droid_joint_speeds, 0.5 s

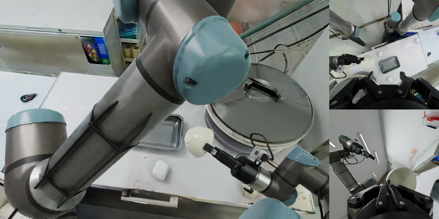R joints 63 -79 117 11 -28 13, 376 -87 378, 13 93 36, 58 22 -79, 4. L joints 38 -72 28 -40 -82 -40, 430 30 572, 4 17 -99, 21 96 17, 87. Camera 78 -34 989, 54 16 -83, 29 -96 0

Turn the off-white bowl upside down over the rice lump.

[0.00, 0.00, 0.00, 0.01, 0.00, 0.00, 1.00, 0.02, -0.03, 0.10, -0.12, -0.06, -0.05, 0.00]
